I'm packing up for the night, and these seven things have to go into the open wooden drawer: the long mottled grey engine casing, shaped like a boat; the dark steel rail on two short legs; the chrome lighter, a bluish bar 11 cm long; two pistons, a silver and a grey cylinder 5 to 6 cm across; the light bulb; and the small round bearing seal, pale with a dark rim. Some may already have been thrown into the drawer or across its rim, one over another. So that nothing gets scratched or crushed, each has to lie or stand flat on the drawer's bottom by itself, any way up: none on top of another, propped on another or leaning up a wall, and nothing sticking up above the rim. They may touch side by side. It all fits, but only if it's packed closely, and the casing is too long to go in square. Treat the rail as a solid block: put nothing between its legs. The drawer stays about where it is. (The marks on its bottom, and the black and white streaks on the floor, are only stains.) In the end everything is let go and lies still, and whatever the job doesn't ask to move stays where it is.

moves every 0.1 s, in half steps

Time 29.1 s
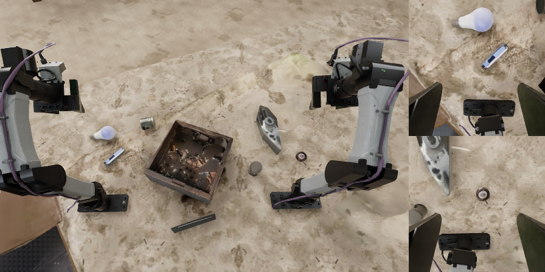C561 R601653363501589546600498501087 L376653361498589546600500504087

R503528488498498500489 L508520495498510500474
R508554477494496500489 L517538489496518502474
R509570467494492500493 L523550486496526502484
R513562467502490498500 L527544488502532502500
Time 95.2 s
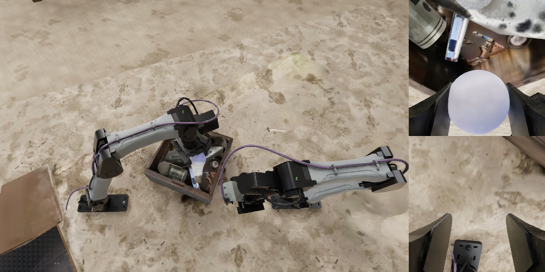C561 R529691292452588497482493598062 L487693329501600502582498557057

L519490489498478504490
L517492485498482504490
L511492487498484504490
L507492488500486504490
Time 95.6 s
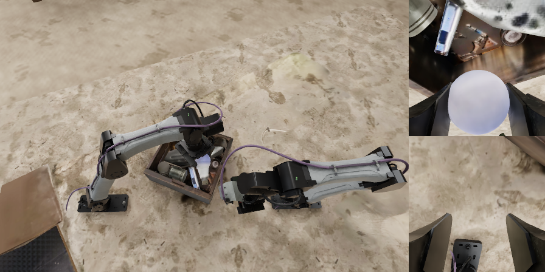C561 R529691293452588497482493598062 L491694328501600502577498564057

L507490492500486502490
L509490491500488502490
L507490492498490504490
L502490496500492504490
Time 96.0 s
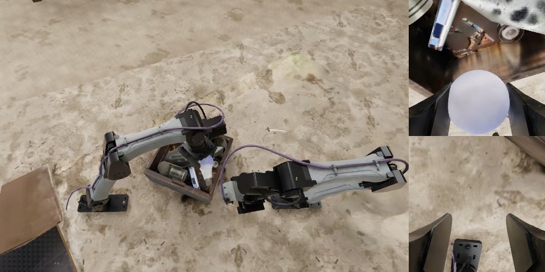C561 R529691293452588497482493598062 L494694327501600502573498568057

L494490498500496504490
L488490497
L488488497
L488488497
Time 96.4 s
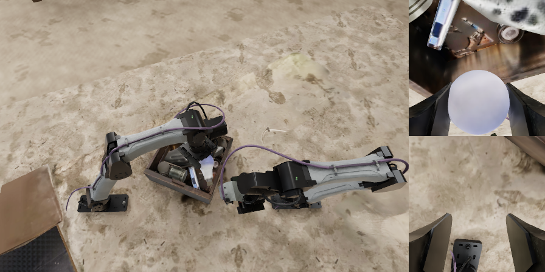C561 R529691293452588498482493598062 L494694327500600502573498569057

L492488497
L496492498
L498496500
hold
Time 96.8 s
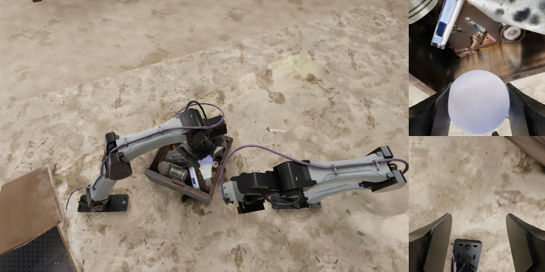C561 R529691293452588498482493598062 L493693326499600502573499569057

hold
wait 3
L500502502502504500490
L500504504504510500490
L500504504506514500490
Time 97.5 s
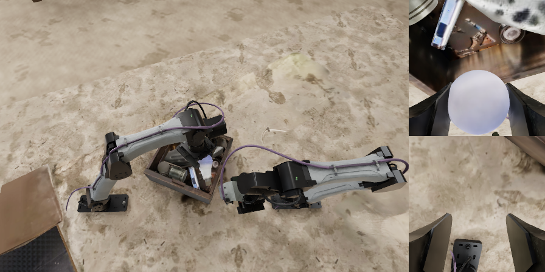C561 R529691293452588498482493598062 L493693327499600503573499568057

L502504504508518501490
L502506504508520499490
L504506506508520499490
L509506509510520497490
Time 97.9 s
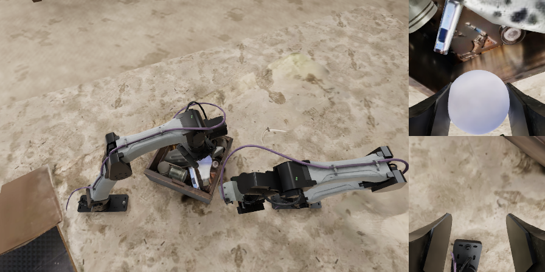C561 R529691293452588497482493598062 L492693327498600506578498563057

L513506509510520495490
L515516509511518493490
L517528509511518491490
L515546509509512491490
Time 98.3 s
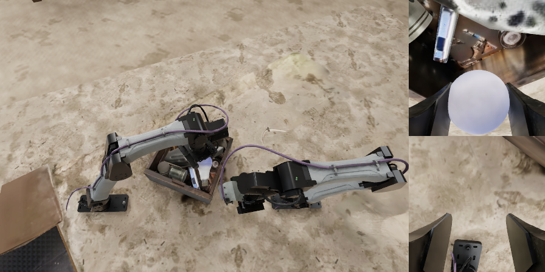C561 R529691293452588497482493598062 L492698327497600509582498557057

L517548507507510486490
L522546504507506483490
L526542500508506481490
L530534496508504481490
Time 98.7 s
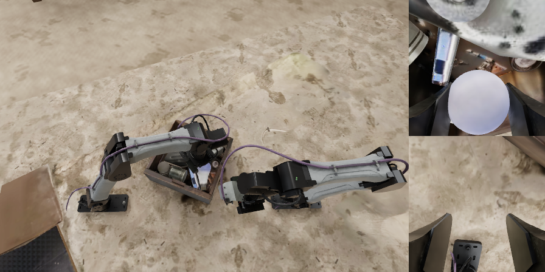C561 R529691293452588497482493598062 L492711326495600508583500555057

L530526496508504481490
L526516498507502483490
L520514502505502484490
L516510505505500486490
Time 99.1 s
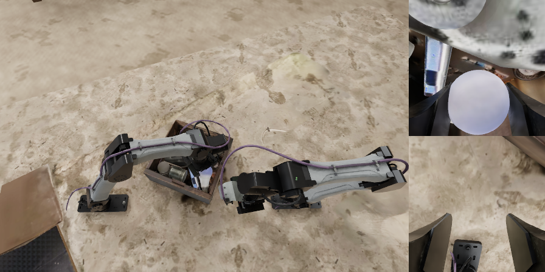C561 R529691293452588497482493598062 L493717325497600509584497554057

L512510505505500488490
L512504505505500490490
L508502505503500492490
L504504504502500494490
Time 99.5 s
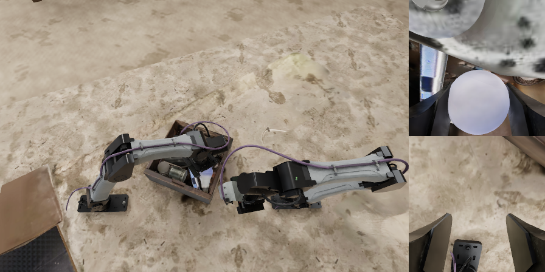C561 R529691293452588497482493598062 L494719325499600510584496554057

L500510504
L496516504500500498490
L496514504
L500510504
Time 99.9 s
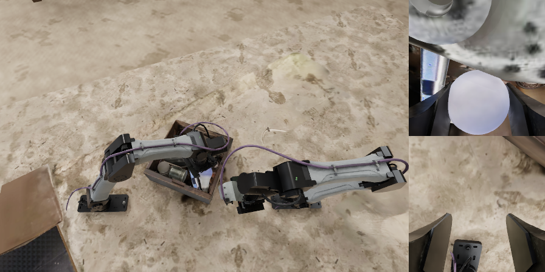C561 R529691293452588497482493598062 L493720325498600510584497554057

L500510504
L500506504
L502506504
L500506504
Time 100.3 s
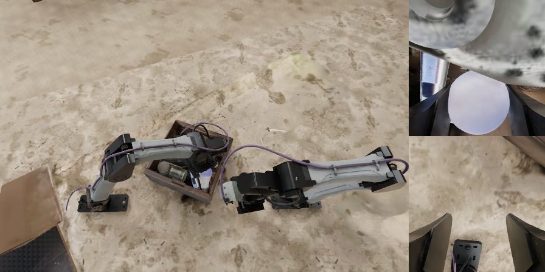C561 R529691293452588497482493598062 L493721325498600510584497554057

L502502504
hold
hold
L504500500500500498515
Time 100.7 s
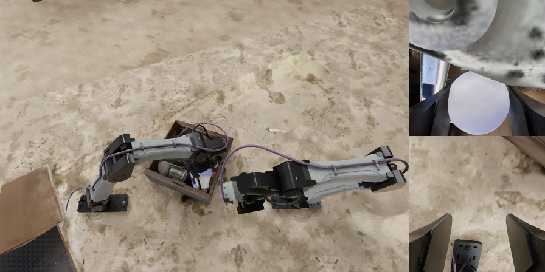C561 R529691293452588497482493598062 L493721325499599510584496554058

L502500500500500498515
L502500500500500500512
hold
L498496498
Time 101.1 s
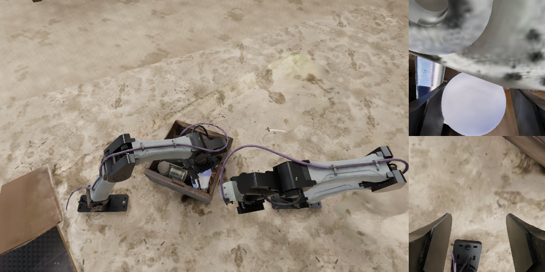C561 R529691293452588497482493598062 L494722325500599510584495554070

L498496500
L486448495498500506500
L477402490497500510500
L475362488498506506500
L473344484498510500500
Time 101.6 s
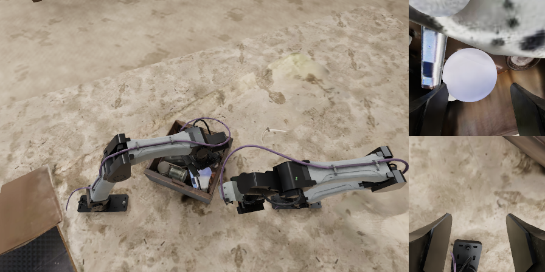C561 R529691293452588497482493598062 L495713326499599510584495554070

L450368472500526496500
L435394459503538492500
L424428450503548492500
L424454446503554492500
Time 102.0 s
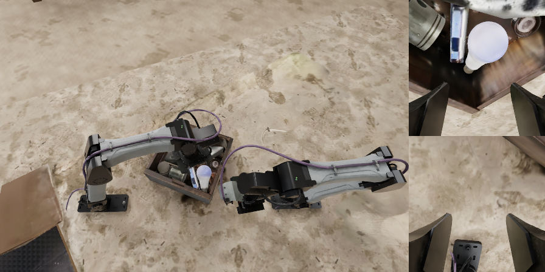C561 R529691293452588497482493598062 L487695322505599512590490542070

L436470445503556488500
L450474448505558484500
L458472451506558480500
L462470451506560478500
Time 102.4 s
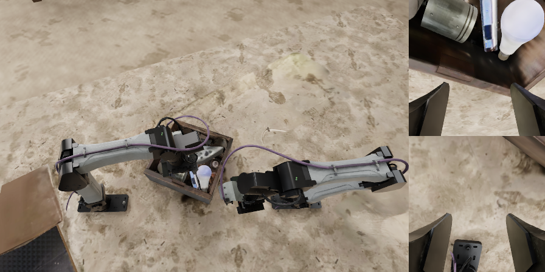C561 R529691293452588497482493598062 L475692315509599512598489517070

L462474451506560478500
L461478453506560478500
L463480453508558479500
L463482453508558479500
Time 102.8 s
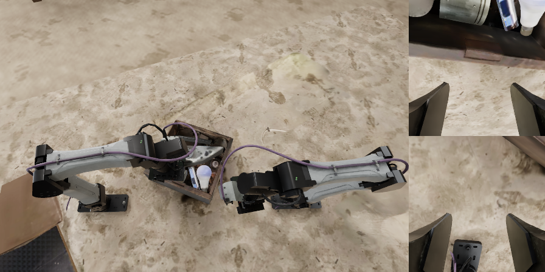C561 R529691293452588497482493598062 L464690307519597512598483486070

L465486453508558477500
L465488453508558479500
L465490455508558479500
L469492454510558479500
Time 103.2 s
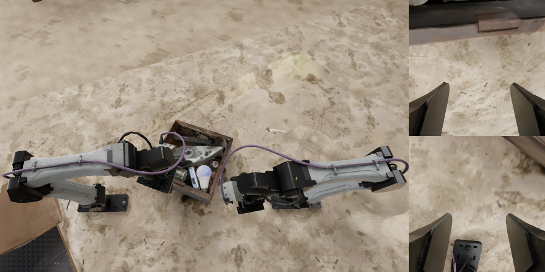C561 R529691293452588497482493598062 L456689301528596509589478460070

L469494456510558479500
L469496456510558479500
L471496458508558477500
L471496458508558477500
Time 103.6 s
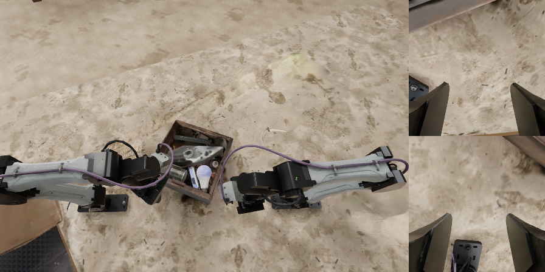C561 R529691293452588497482493598062 L448690295536593506574476437070

L488494469506544480500
L492494469503540482500
L494496471503536484500
L490498469503536484500
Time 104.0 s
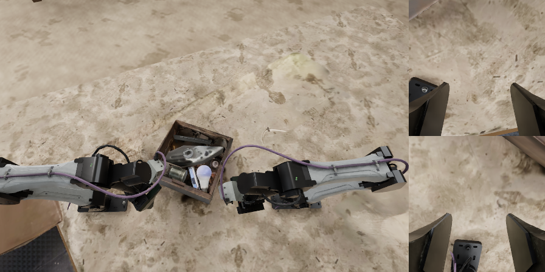C561 R529691293452588497482493598062 L443690291540592502559475423070

L498494476501528484500
L502494480501524484500
L502494480499522486500
L500496478499524486500
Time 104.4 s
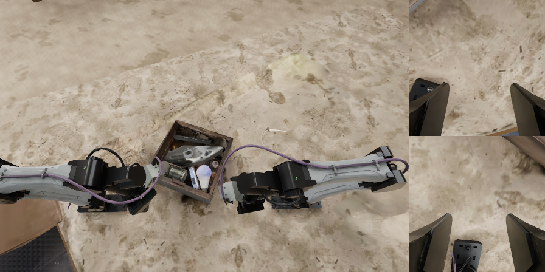C561 R529691293452588497482493598062 L441690289542591499550476417070

L500494478499524486500
L500494478499524486500
L502494478499522486500
L506494480499518488500
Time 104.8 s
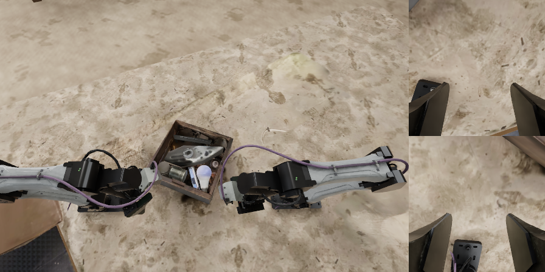C561 R529691293452588497482493598062 L439690288544590497543476413070

L509494485497512490500
L513494487497508490500
L513494489495506492500
L513494489495506490500
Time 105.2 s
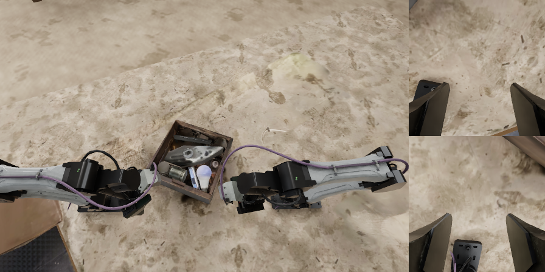C561 R529691293452588497482493598062 L439690287545589496540476412070

L513494489495506490500
L513494491497504492500
L510494495496502494500
L508496497
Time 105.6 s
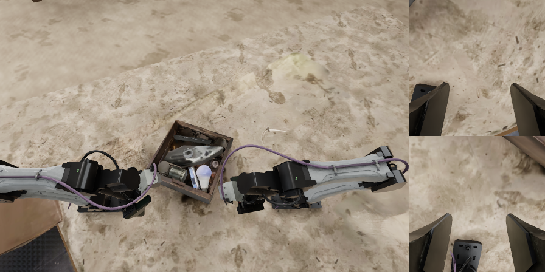C561 R529691293452588497482493598062 L440690286548588494538473411070

L504498498
hold
hold
hold
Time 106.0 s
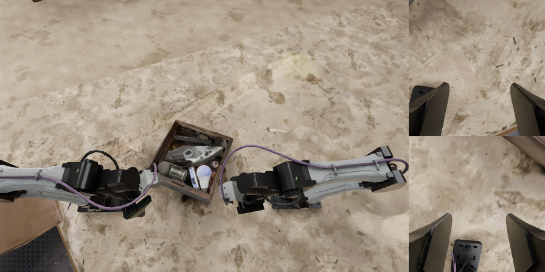C561 R529691293452588497482493598062 L440690286548587493537472411070

hold
hold
hold
hold
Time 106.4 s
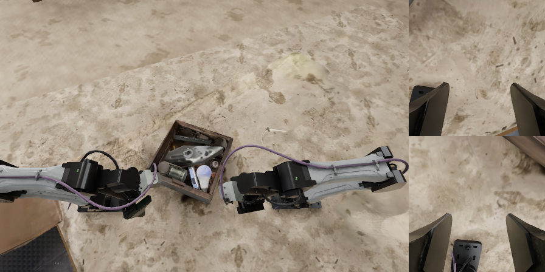C561 R529691293452588497482493598062 L440690286548587493537472411070

hold
hold
hold
hold
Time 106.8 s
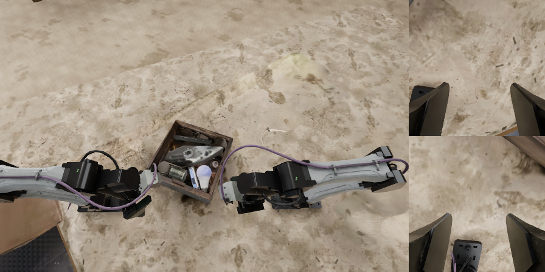C561 R529691293452588497482493598062 L440690286548587493537472411070

hold
hold
hold
hold
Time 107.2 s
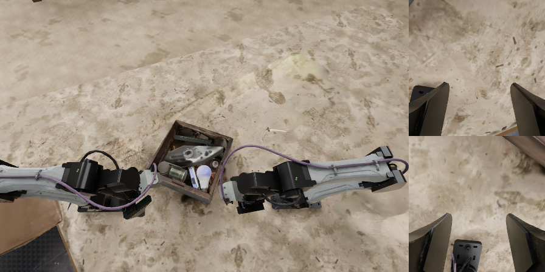C561 R529691293452588497482493598062 L440690286548587493537472411070

done
